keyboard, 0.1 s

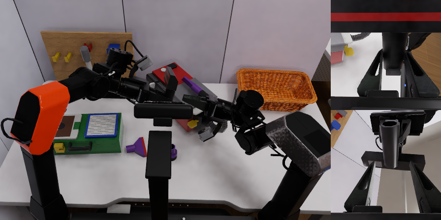R 65 586 637, -95 -19 24, -11 -54 -83, 49. L -1 601 638, 95 30 -7, 7 -44 -90, 28. Camera 859, 0 71 70, 100 0 0

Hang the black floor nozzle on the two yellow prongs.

R> d4 f3 w6 k6 e2 j3 L> a21 f4 w12 i2 q4 x14
